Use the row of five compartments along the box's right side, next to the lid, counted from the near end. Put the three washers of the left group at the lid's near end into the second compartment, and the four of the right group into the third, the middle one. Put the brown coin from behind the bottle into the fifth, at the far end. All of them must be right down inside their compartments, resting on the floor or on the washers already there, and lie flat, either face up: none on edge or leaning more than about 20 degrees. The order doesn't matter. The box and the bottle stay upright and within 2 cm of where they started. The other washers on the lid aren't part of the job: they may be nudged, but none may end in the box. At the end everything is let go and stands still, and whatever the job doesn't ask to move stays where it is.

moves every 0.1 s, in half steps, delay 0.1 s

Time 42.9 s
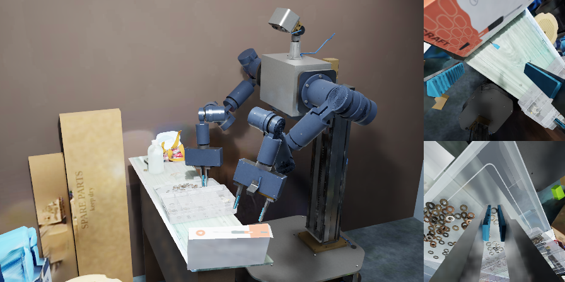C520 R496713685505599485595491469009e506649764 L533686575472595491416480550092e570661627

hold
hold
hold
hold
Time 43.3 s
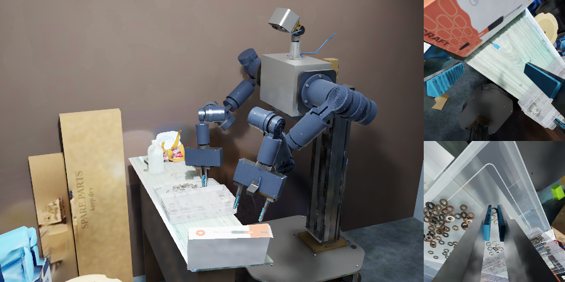C520 R496713686505599485595491469009e505649764 L533686575472595491416480550092e570661627

hold
R499490502
R499478504
R493466489492486505500
R491460473485474512500
R488460462484472514500
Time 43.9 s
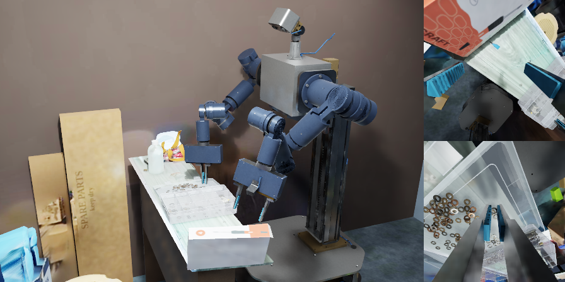C520 R495707683502598479598494482009e504648764 L533686575472595491416480550092e570661627

R486460450485470512500
R491476471492484505500
R498494493e506504496
Re508506496
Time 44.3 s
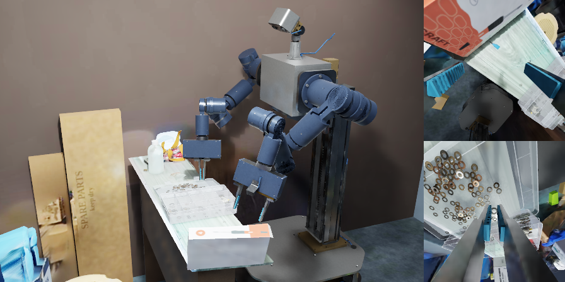C520 R493702677500597474600498492009e502646763 L533686575472595491416480550092e570661627

hold
hold
hold
R498500493499496502500e501498498
R494498475495488502500e502494490
